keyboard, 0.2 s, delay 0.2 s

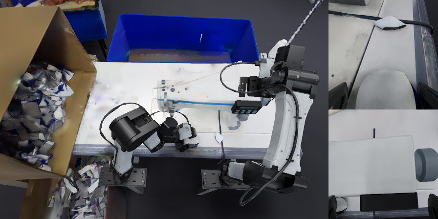R 327 568 390, 3 86 50, 100 -1 -5, 98. L 138 875 309, 87 47 12, 15 -2 -99, 78. Camera 889, 0 88 47, 100 0 0

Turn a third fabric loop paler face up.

L> f1 s1
